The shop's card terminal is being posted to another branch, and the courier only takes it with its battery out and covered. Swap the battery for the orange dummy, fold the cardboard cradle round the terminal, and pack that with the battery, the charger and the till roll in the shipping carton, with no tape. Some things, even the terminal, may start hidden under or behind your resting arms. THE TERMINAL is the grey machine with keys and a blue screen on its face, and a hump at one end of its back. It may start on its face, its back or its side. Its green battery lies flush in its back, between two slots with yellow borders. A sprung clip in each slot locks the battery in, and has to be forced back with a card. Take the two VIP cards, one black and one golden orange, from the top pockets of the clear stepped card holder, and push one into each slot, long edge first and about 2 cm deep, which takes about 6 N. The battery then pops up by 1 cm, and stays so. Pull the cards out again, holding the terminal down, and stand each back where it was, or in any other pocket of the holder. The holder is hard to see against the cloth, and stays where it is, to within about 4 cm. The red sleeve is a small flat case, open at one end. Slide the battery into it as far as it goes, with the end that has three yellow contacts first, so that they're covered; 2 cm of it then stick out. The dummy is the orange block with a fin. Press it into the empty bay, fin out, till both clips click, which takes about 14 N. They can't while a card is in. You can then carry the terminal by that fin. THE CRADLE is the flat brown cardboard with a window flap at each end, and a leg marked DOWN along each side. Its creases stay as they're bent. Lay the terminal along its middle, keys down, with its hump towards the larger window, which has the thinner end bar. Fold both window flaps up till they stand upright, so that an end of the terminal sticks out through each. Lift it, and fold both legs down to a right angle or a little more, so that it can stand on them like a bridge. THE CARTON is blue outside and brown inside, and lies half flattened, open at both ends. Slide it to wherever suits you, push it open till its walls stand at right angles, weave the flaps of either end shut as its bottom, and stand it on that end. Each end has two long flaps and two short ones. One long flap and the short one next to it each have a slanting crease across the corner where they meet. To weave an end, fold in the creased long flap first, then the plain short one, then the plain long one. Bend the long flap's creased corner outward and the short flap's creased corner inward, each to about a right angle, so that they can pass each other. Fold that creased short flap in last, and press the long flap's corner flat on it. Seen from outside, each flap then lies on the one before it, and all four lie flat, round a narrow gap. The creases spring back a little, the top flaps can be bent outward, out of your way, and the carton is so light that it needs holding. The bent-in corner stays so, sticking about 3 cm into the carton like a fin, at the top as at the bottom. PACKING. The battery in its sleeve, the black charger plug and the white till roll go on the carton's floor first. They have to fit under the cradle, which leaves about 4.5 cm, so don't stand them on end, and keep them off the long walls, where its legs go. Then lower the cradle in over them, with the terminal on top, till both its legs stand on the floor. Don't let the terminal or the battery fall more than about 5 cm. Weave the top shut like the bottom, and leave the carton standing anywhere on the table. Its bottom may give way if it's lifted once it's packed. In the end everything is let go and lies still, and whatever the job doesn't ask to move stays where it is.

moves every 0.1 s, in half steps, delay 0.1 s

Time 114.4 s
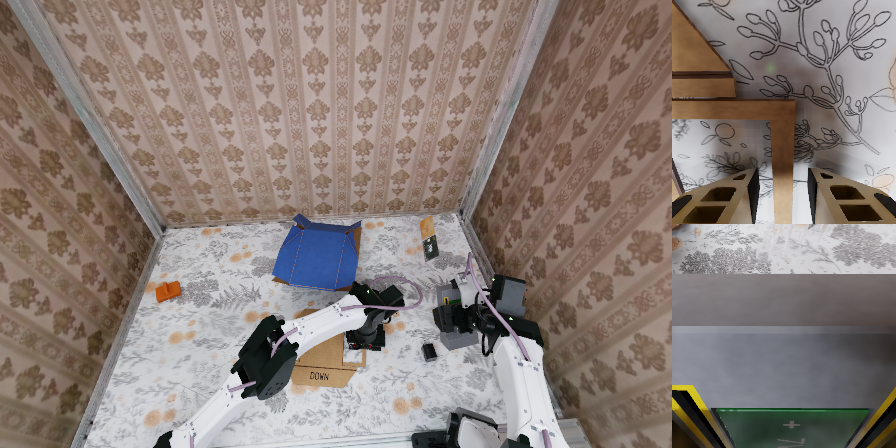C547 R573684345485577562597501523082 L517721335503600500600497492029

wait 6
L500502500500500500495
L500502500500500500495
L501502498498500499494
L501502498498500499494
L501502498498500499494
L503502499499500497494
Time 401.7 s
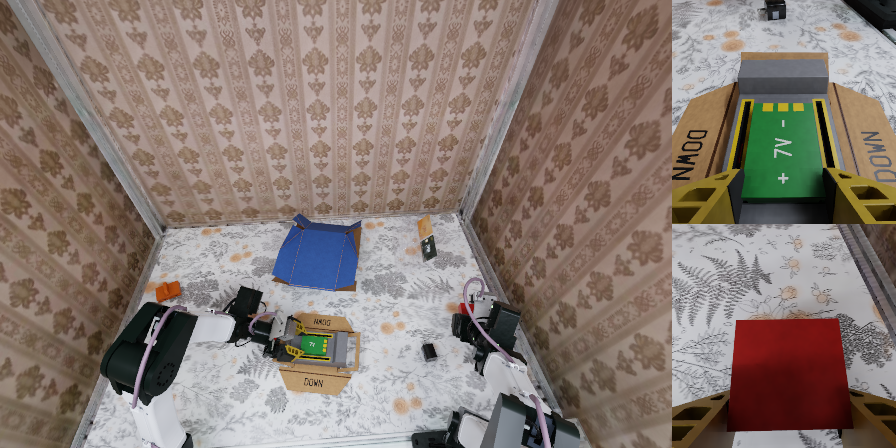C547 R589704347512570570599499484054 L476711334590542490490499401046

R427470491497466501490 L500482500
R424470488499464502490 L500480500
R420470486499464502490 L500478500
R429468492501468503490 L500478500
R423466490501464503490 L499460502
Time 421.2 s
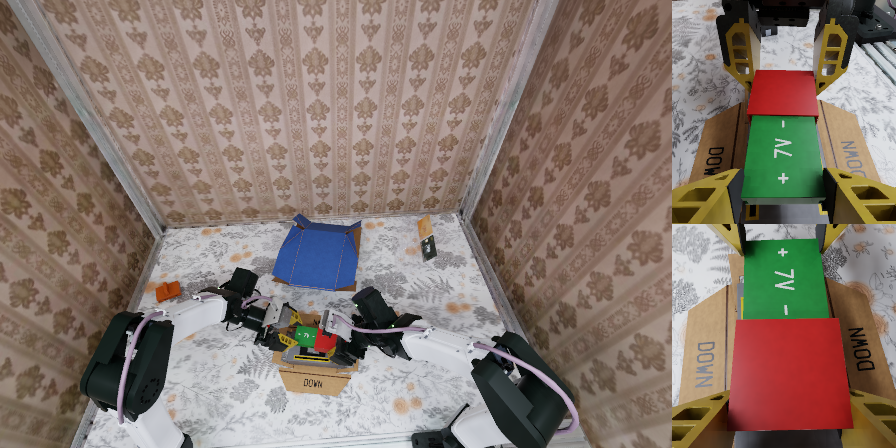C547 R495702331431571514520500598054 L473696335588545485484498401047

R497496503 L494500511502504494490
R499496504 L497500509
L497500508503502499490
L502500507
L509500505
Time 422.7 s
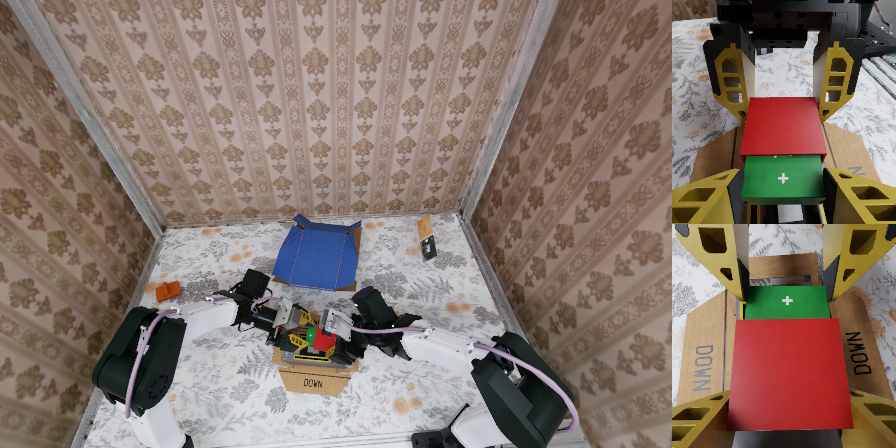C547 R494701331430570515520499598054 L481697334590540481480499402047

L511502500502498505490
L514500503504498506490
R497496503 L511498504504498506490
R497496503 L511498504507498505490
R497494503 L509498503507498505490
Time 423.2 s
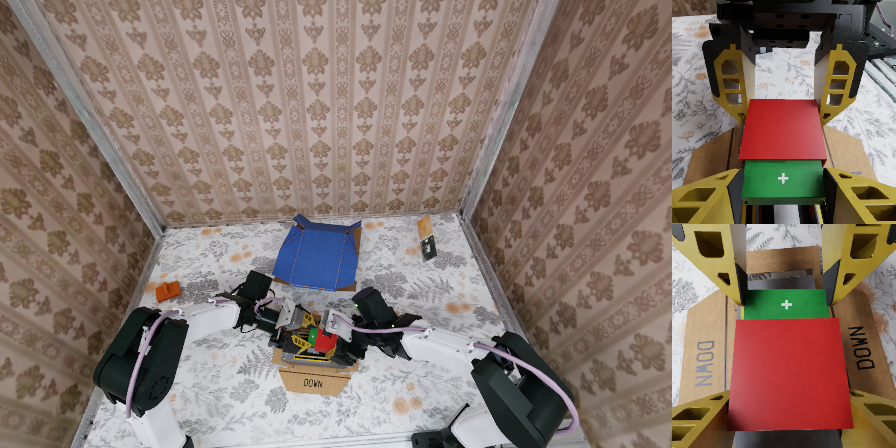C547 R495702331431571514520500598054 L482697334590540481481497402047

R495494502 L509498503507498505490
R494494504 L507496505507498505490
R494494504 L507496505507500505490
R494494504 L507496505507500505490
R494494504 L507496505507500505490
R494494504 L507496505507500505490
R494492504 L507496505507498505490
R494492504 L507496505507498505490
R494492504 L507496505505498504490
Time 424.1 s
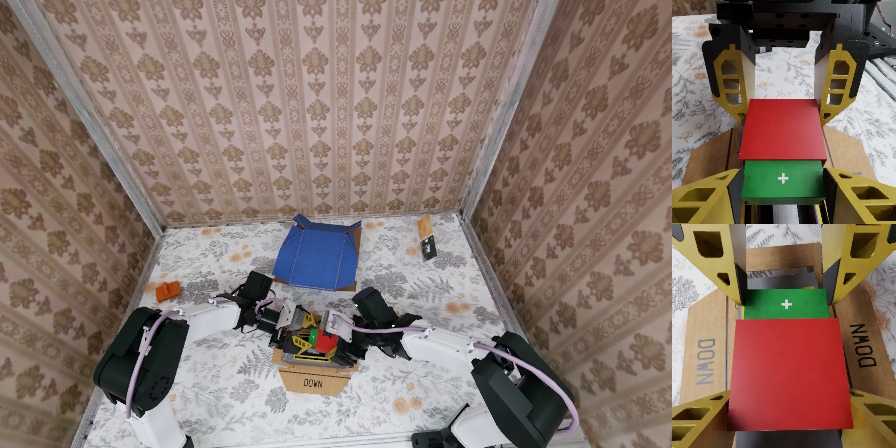C547 R495702331432572514520501598054 L482698333590540481481497402047

R492492506 L504494506505498504490
R492490506 L504494506506498502490
R492490506 L504494506506498502490
R492490506 L504494506506498502490
R492490506 L504494506506498502490
R492490506 L504494506506498502490
R492490506 L504494506
R492490506 L504494506506498502529
R492490506 L504494506506498502529
R492490506502498505490 L504494506505498504525
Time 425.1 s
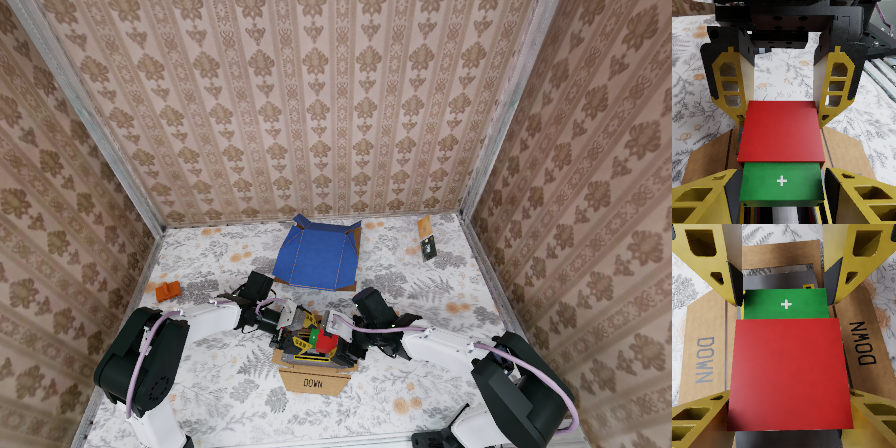C547 R496703331433573515521500598054 L484697332590539479479497402062

R487488500502496507490 L489506519507492509500
R487488500502496507490 L482512526507490511500
R487486500502496507490 L482514527509490512500
R487486500501496509490 L480514527509490512500
R487486500501496509490 L480514527509490512500
R487486500501496509490 L480514527509490512500
R487486500501496509490 L482514526509490512500
R487486500501496509490 L482514526509490512500
R488486498502496507490 L483514524507490511500
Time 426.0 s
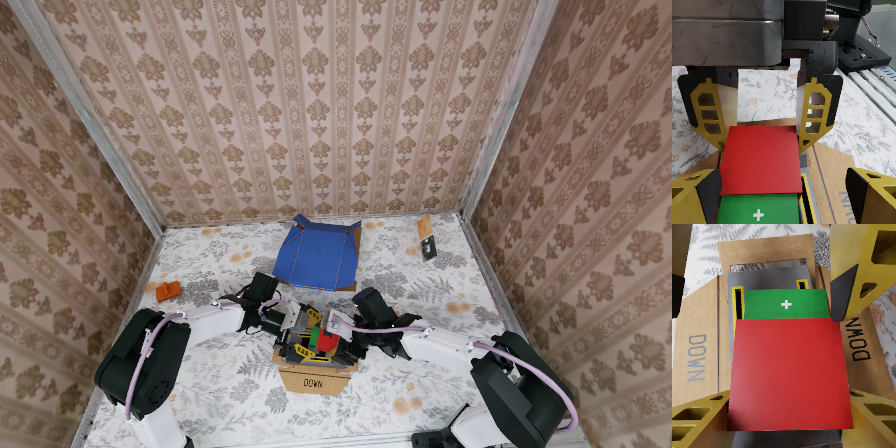C547 R496703332434573516522499597054 L486695330590536477476497403074

R489488496500496506490 L483514524507490511500
R491490497500496506490 L483514524507490511500
R491490495500496506490 L483514524507490511500
R491490495500496506490 L483514524507490511500
R491492495498496506490 L483514524507490511500
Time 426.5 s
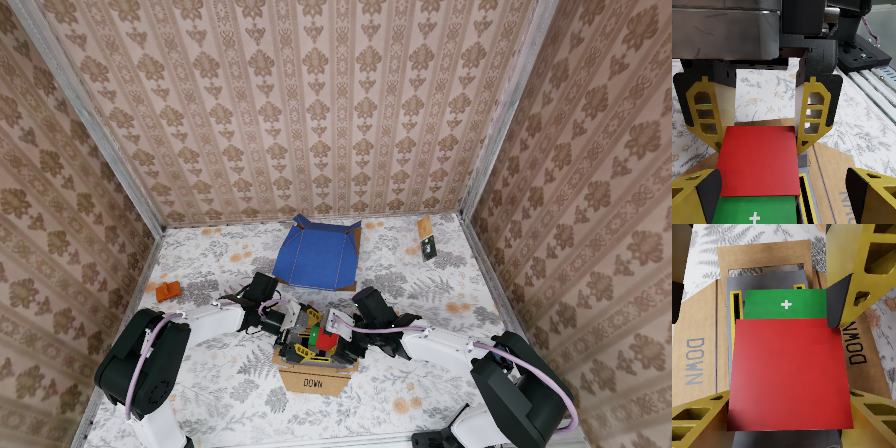C547 R496702332433572517522498597054 L486695330590536477476497403074

R492492493498496506490 L484514522507492511500
R492492493498496506490 L490512516507494509500
R492492493498496506490 L495508507504496508500
R492492493498496506490 L497508501502498505500
R492492493498496506490 L497508501
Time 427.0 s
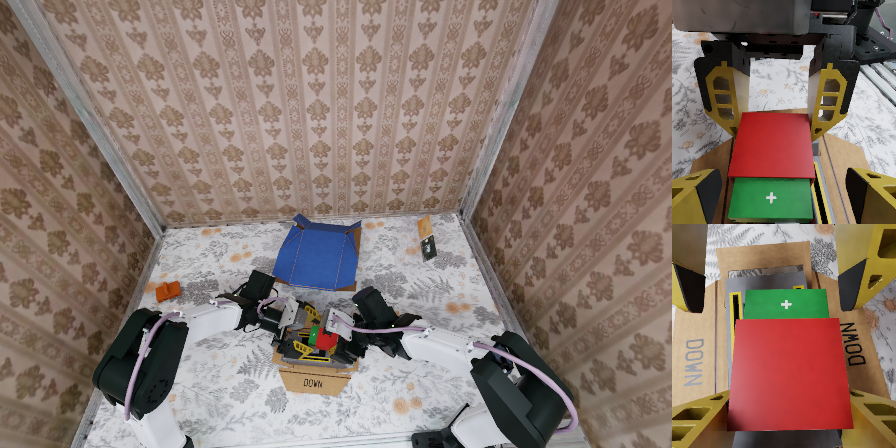C547 R496702332433572517522498597054 L484696333590539481480498402074

R492492493498496506490 L497508501
R494494494499496504490 L497508501
R496496494 L497508501
R497496497 L497508501
R499496497 L497508501
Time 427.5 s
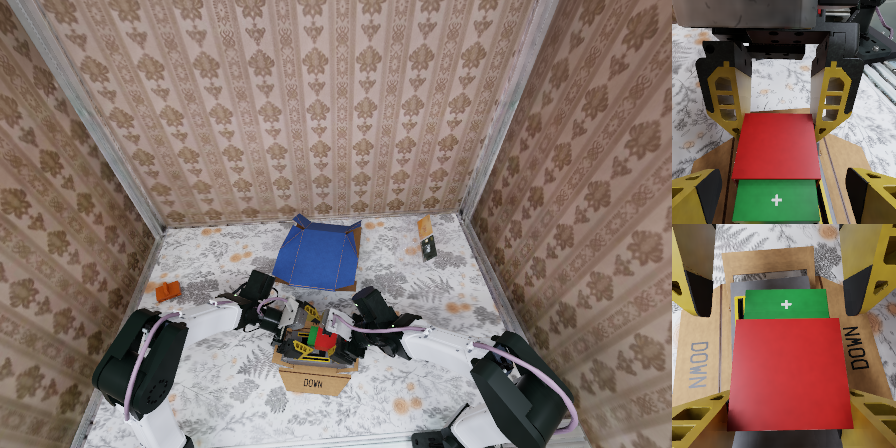C547 R495702332432571516521499598054 L484696333590540481480499402074

R499496497 L498508499
R499496497 L498508499
R499496497 L499506497
R499496497 L499504497
L499504497
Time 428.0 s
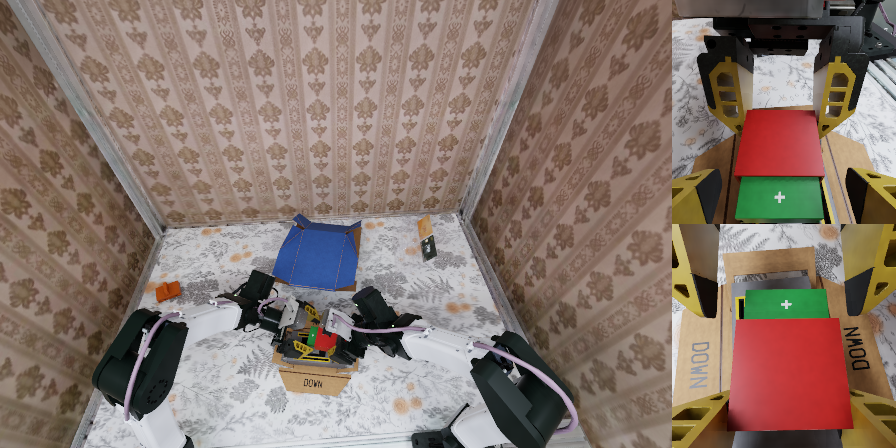C547 R495702332431571515521499598054 L484696334589541482481499402074

L499504497
L499504497
L499504497
L499504497
L499504497
L499504497
L499504497
R509492499 L487502500
R516488497 L478500501
R534478493 L458494504
R550472490 L443488505
R575482497497514497490 L436486507492496504500
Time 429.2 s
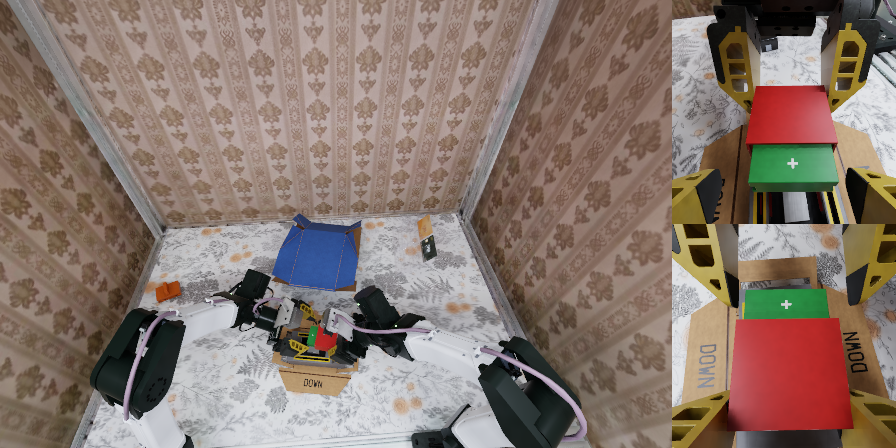C547 R495699331430570515520498598054 L481697335590542484482502402074

R591496501494524494490 L437486505488490504500
R592514499492528493490 L446490498483490505500
R596528498488530492490 L449490501481484506500
R600534499486534491490 L447494507478478507500
R595532502488534492490 L450494510480474510500
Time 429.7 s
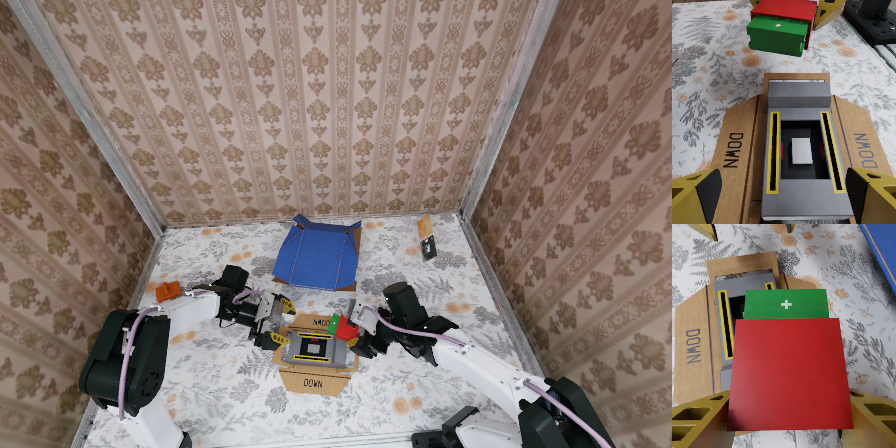C547 R508692334431567527532495594054 L469696339589544490490499401074

R594532499487534493490 L445500510475470510500
R596532500487536493490 L444506508470468513500
R591534501487534493490 L448512503468470512500
R590536498489534496490 L447516500466468511500
R592538497489534496490 L445516500466466511500
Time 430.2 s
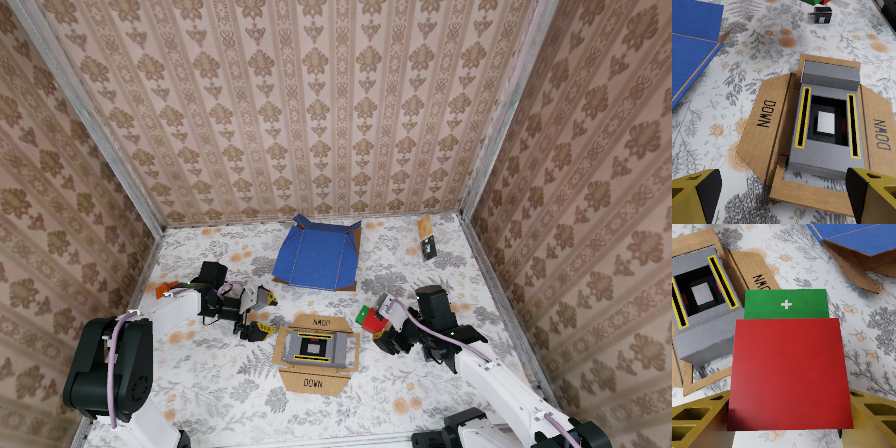C547 R527692338440568543555496583054 L456694346587549506510494401074

R587538495488532498490 L448514498467468509500
R584534496488530498490 L444514501467466509500
R584534496488530498490 L444514503467464509500
R579536494490528499490 L448512503469466510500
R579538492490528499490 L447510505469466510500
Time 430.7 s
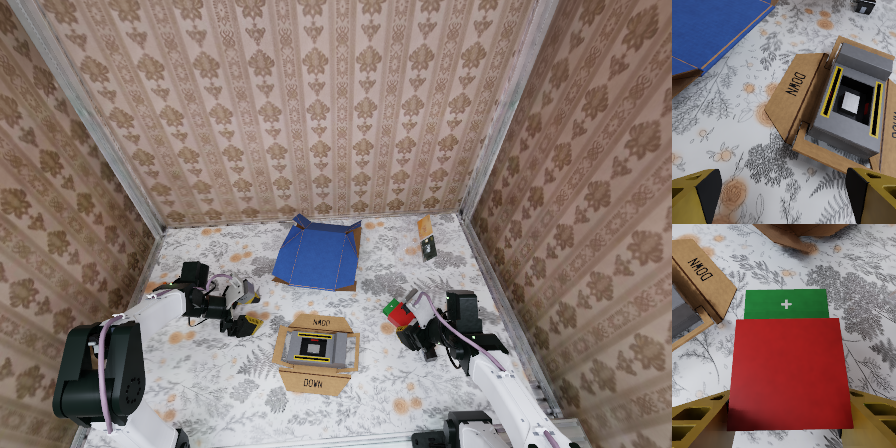C547 R545694341453568555574497567054 L445696350581556518531485406074

R579538492490530499490 L445512506469464510500
R577536493492528499490 L448510509469466508500
R578538496491528501490 L444504514473464510500
R580540497491530501490 L443500518473464510500
R575540499491528501490 L446498519476466508500
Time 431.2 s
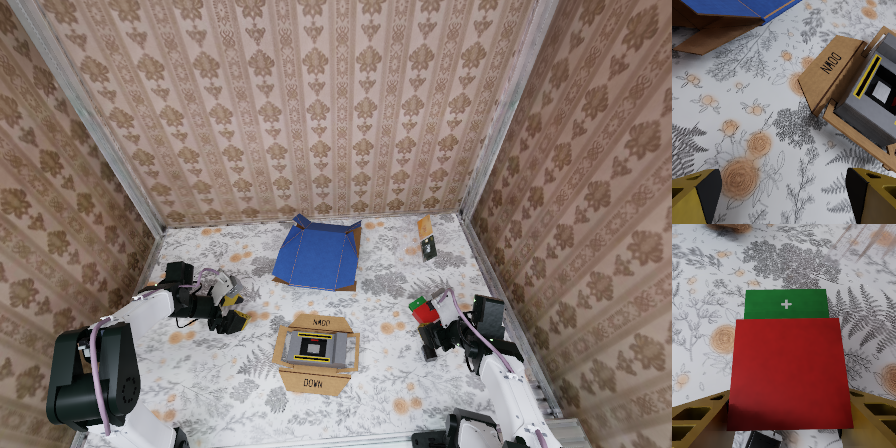C547 R561696343466569564587498549054 L434698353572564526551477417074

R575540503496528501490 L445500518476464508500
R580540507496530501490 L443504518475464510500
R580538507497530501490 L445506517476464508500
R581538510497530501490 L442504520476464508500
R585536511500532500490 L440508519473462510500
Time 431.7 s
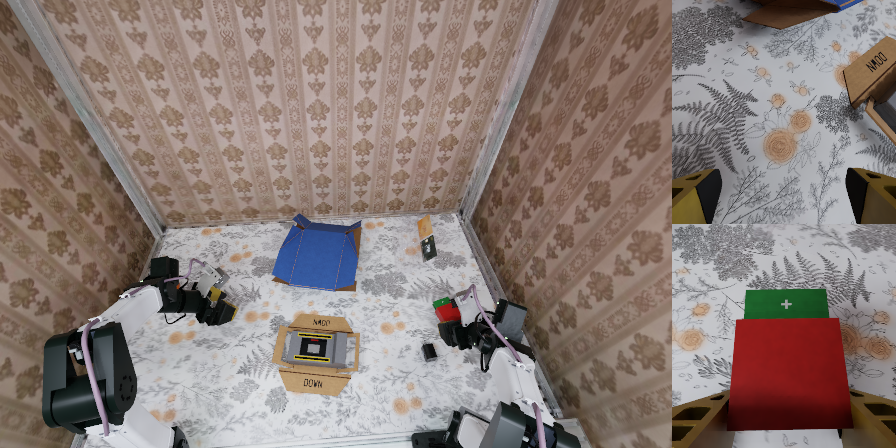C547 R577701345479571568595499530054 L423697358561571535568475431074

R581536510500532500490 L443510518474464508500
R581544510500534500490 L436518520469460508500
R581556510498534499490 L427526521465454509500
R562550505498528499490 L444528514470464506500
R539556497497520497490 L440528515469460508500
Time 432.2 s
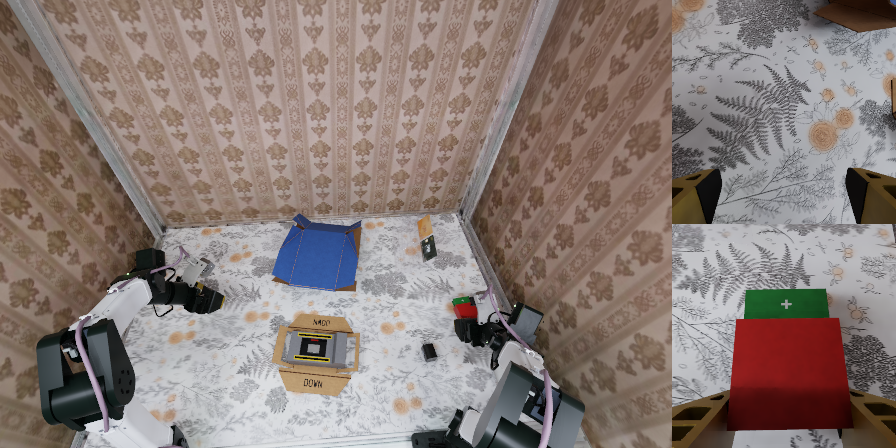C547 R590706348490570571599501514054 L411696364548578540583475450074

R524558494498514495490 L433526516468456508500
R520564490495512496490 L419526524466450511500
R519564490494510498490 L410526525466446513500
R519550490497510497490 L409528523466444513500
R519544490498510495490 L410530519464444513500
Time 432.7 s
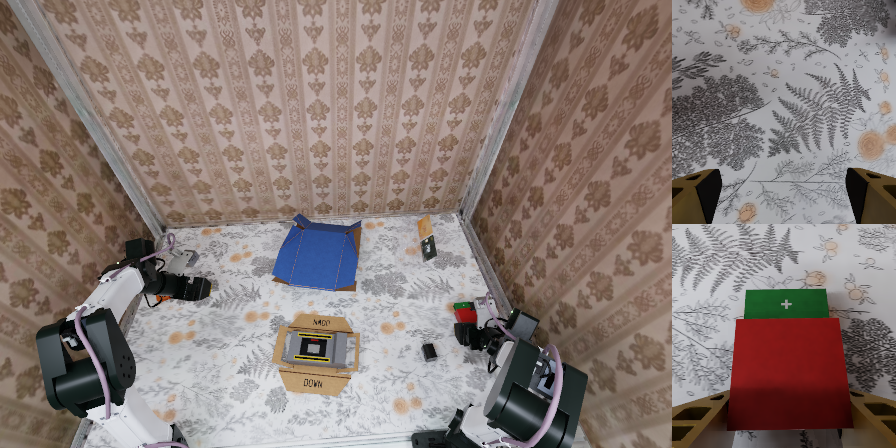C547 R592714349492570571599501511054 L397696370531586541594478475074

R515534488497510497490 L409532518464444513500
R515528486495510496490 L409532517464442513500
R514524484494510498490 L408532514464442513500
R512526483492510499490 L411532511464442513500
R511528481492510499490 L437532499469456508500
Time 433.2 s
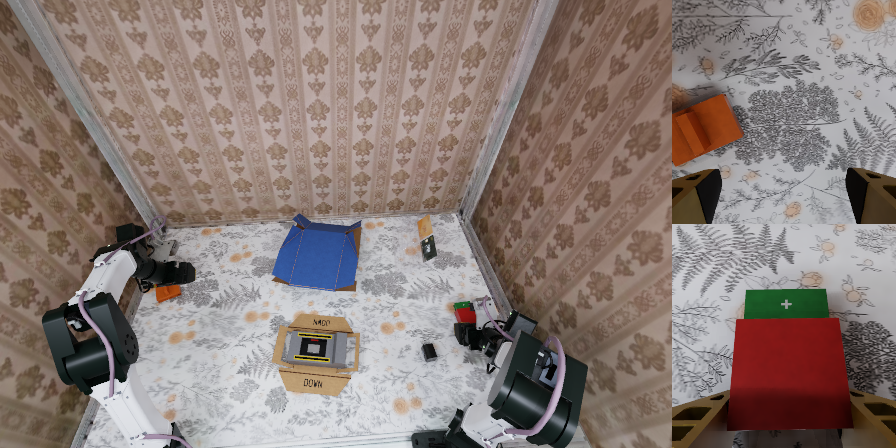C547 R593716350493568573599499511054 L380697378511593535599485508074

R511528481492510499490 L443534494469460508500
R509528480491510501490 L450534491470462506500
R510530478491510501490 L448532498472464507500
R510530478489510500490 L458534492476470506500
R510530478489510500490 L465538485477472505500
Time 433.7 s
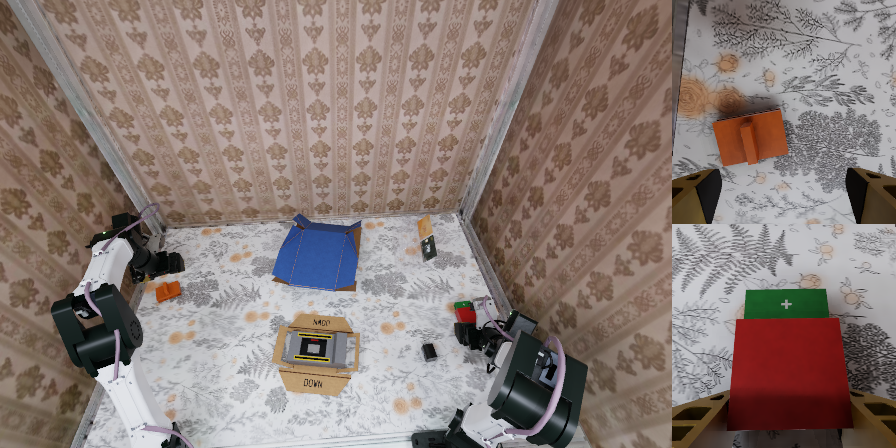C547 R593716350493568573599499511054 L369697382499596529596493528074

R510530478491510501490 L471540486478476503500
R510530478489510500490 L471540492480478503500
R508530477489510500490 L474540491482480504500
R508530477489510500490 L479538486482482502500
R510530478489510500490 L484540486485486501500
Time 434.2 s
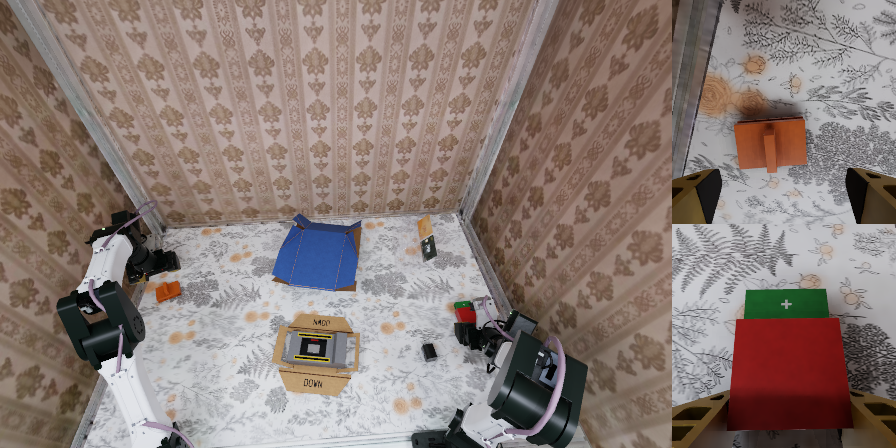C547 R593716350493568573599498511054 L365699383494597523593496537074

R510530478489510500490 L488542487485488501500
R510530478489510500490 L489548488487490500500
R508530477489510500490 L491546488487492500500
R510530478489510500490 L491542488487492500500
R507528481491510501490 L493542485487492500500
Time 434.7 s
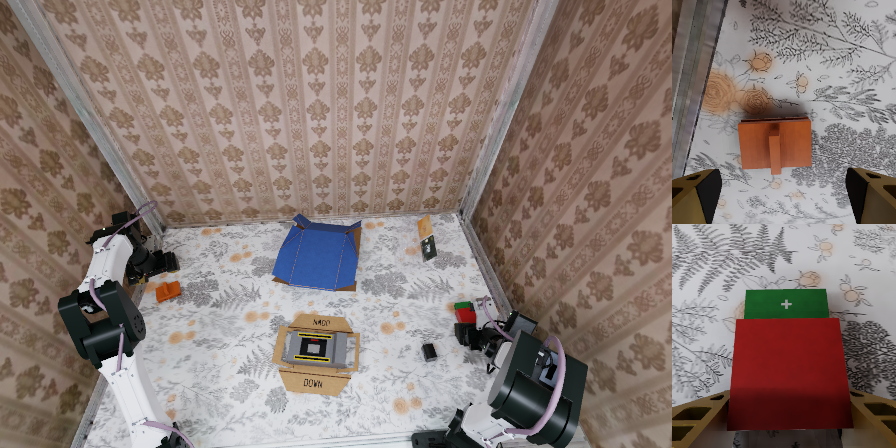C547 R593716349494569573599499510054 L364700383494597522592497539074

R508522484493508502490 L495542485487492500500
R508522484494508500490 L495542485487492500500
R507520486494508500490 L493542485487492500500
R507520486494508500490 L493542485487492500500
R507520486493508502490 L495542485487492500500
R505520485493506502490 L495542485487492500500
R505520485494506500490 L495542485487492500500
R505520485494506500490 L495542485487492500500
R505520485494506500490 L495542485487492500500
R505520485494506500490 L494540487487494500500
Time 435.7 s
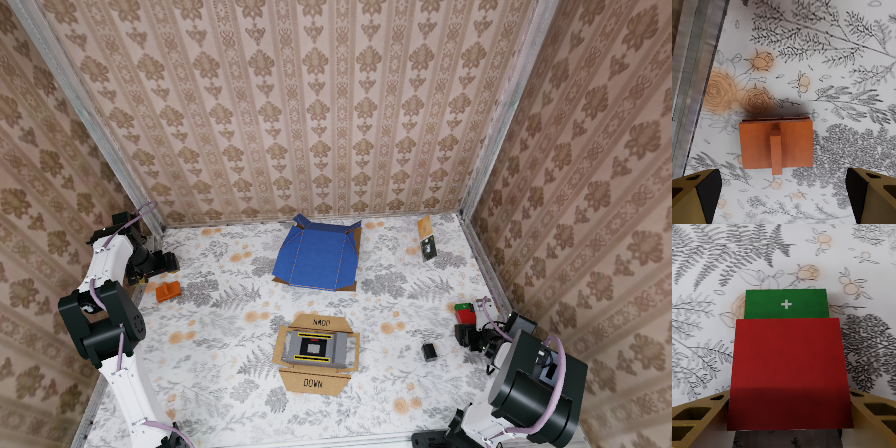C547 R594717349494569572600499509054 L364700382493597522592497540074

R505520485494506500490 L497530490490496499500
R507516487496506501490 L498514493494498500500
R506510494 L498500495
R504502499 L496496499
L498496499
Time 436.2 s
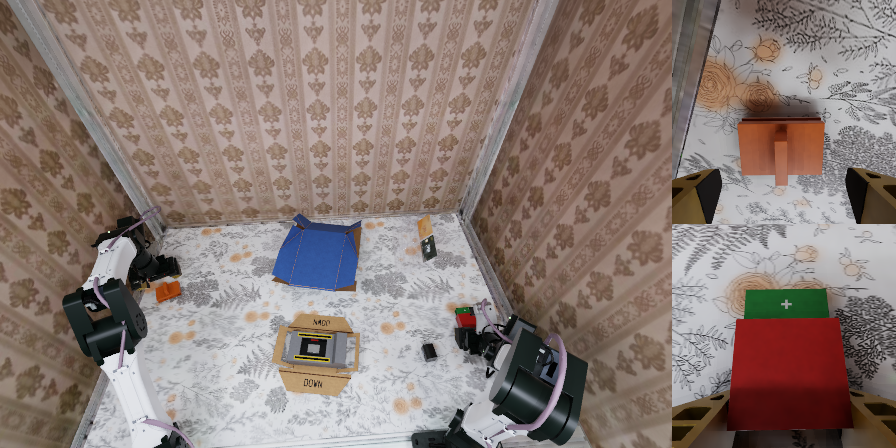C547 R594719347496571570600499507054 L364706381493598517591499542074

L498496499
L498496499
L498496499
L498496499
L498496499
L498496499
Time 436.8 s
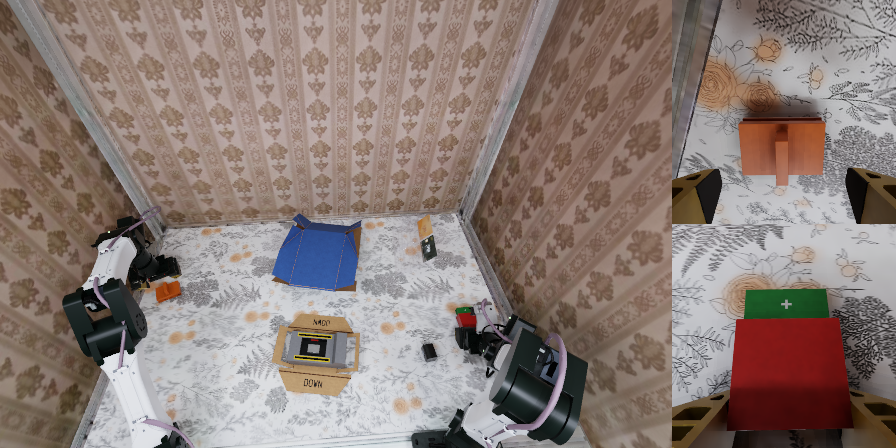C547 R594719347496571571600499506054 L364706381493598516591499542074

hold
R500500500500500500528
R500500500500500500528
R500500500500500500524
R499502497
R497504497
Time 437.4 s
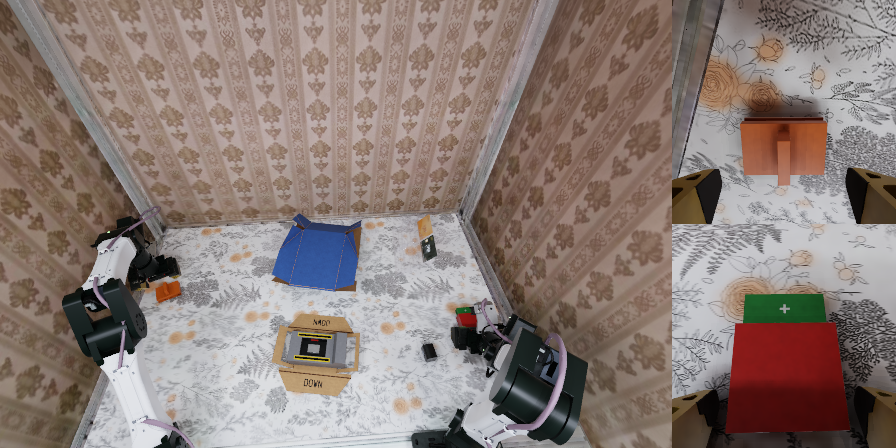C547 R595719348497570571600498506080 L363706381493598516590500543074

R497504497 L501496503
R497504497 L501496503
R497504497
R497504497
R497504497
R499502497
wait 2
R499494497 L502502501502500501465
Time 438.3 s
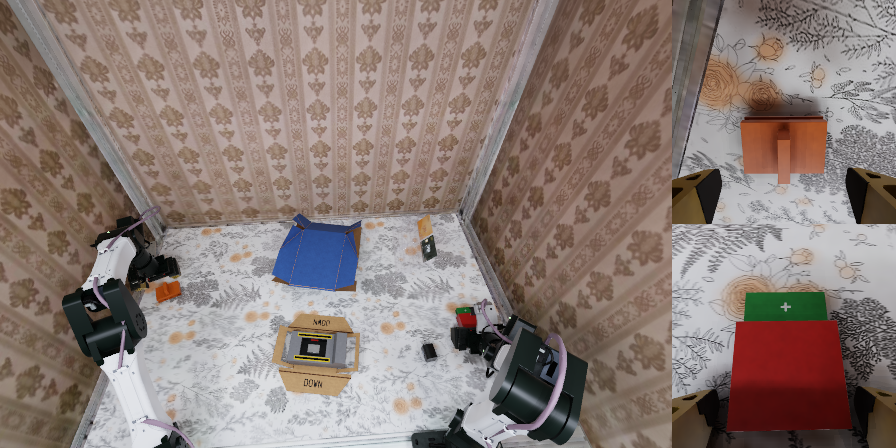C547 R595719347497570571600499506080 L363705381493598516590500543074

R499486497 L503508499500500500465
R499472497 L503514497500500500482
R500456500 L505518498
R501440503 L506522496
R504434506 L506522496
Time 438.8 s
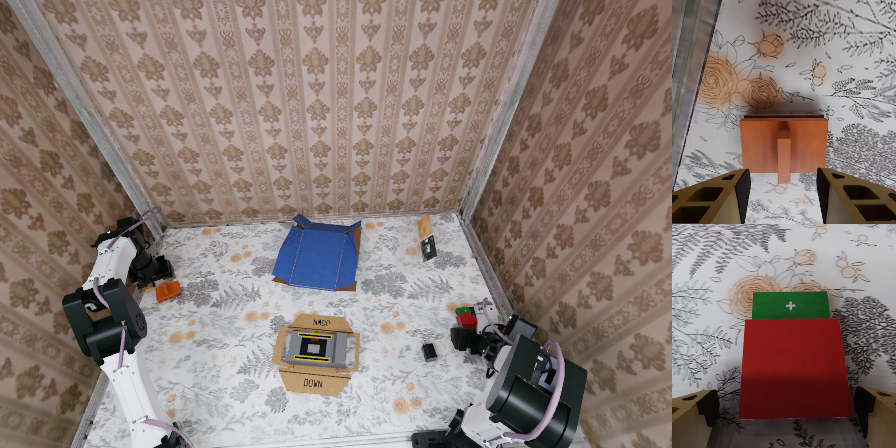C547 R594717346496571571600499506080 L364706380493599515590500543040

R503446503 L504516501
R500458500 L502516505
R499468497 L501518509508500503500
R502472501 L502524507506500502500
R504472506 L501522509508500503500
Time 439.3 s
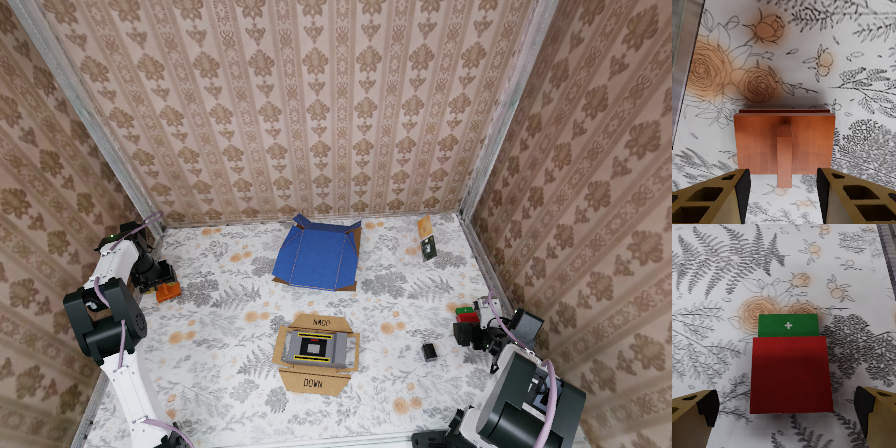C547 R594710347496571570600499506080 L364709379494599513590500543040

R504476506 L500512513508500503500
R506476506 L498514512508500503500
R506476508 L498514512508502503500
R507474509 L500516511506502502500
R507474509 L502522507
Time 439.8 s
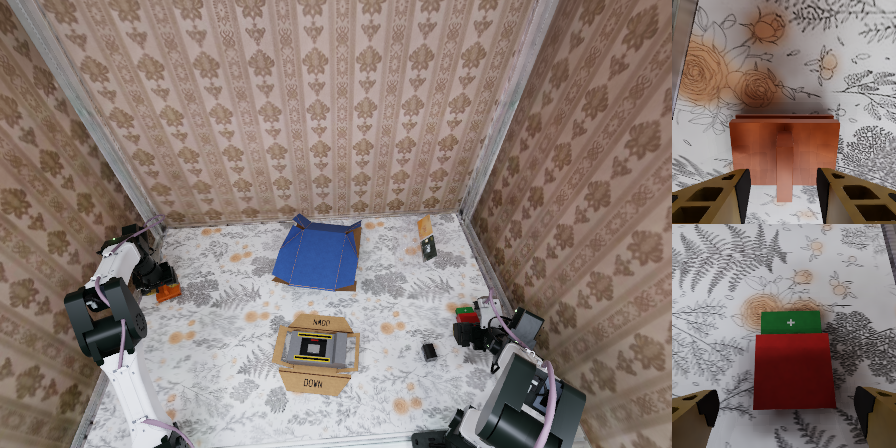C547 R594710346495572569600500506080 L364712379494599514590500544040

R507474509 L502524507
R507474509 L502524505
R507474509 L502520507
R507476509 L502516507
R504486506 L502516507
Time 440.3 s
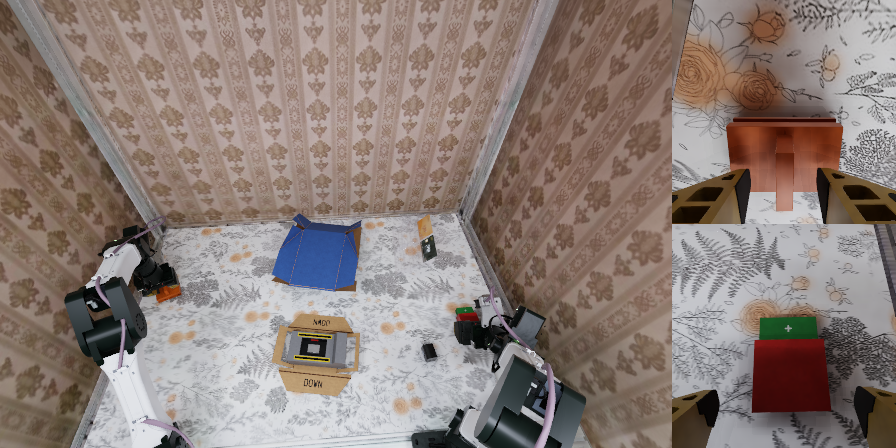C547 R594708347496571570600499506080 L364713379494599514590500544040

R502496501 L502516505
L502516505
L502516505
L502516505
L502516505
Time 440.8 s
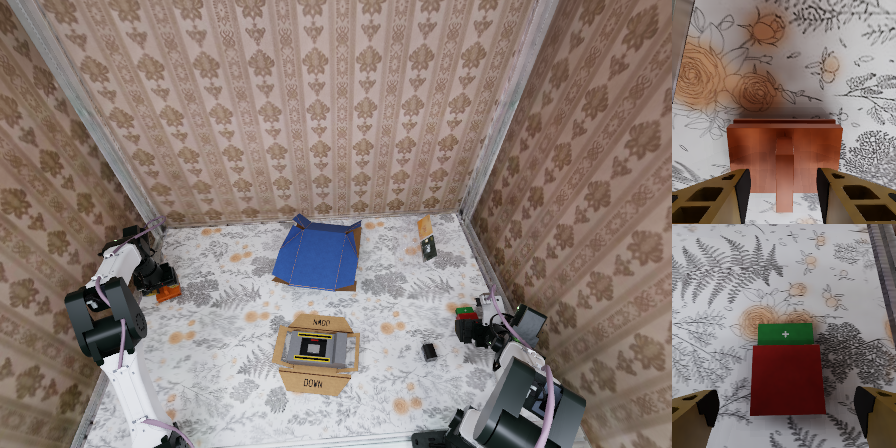C547 R594707347496571571600499506080 L364713379494599514590500544040

L502516505
L502516505
L502516505
L503514503
L503510503
L501504504
hold
